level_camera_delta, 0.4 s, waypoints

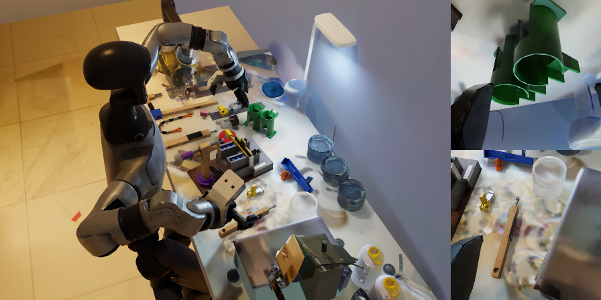R 35 795 545, 57 60 56, 69 2 -73, 81. L 66 910 1029, 40 92 -2, 3 1 100, 64. Camera 1028, 0 75 67, 100 0 0

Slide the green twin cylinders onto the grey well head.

R500500500500500500500 L507507498499494499501
